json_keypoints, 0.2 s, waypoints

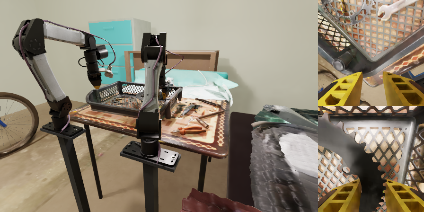R 429 -95 67, 13 2 -99, 2 -100 -2, 32. L 244 224 150, 14 7 -99, -66 -74 -14, 31. Camera -414 -449 373, 85 37 -37, 40 -92 -1
{"right": {"points": [413.1, -97.2, 186.3, 428.1, -68.9, 67.7, 429.2, -121.3, 66.9]}, "left": {"points": [227.9, 216.4, 268.2, 227.5, 205.3, 146.0, 261.3, 243.3, 153.3]}}

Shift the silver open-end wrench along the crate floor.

{"right": {"points": [413.7, -95.9, 180.0, 429.0, -85.6, 61.1, 429.4, -105.6, 61.0]}, "left": {"points": [209.6, 242.1, 281.8, 219.3, 233.2, 159.8, 242.2, 278.5, 169.2]}}
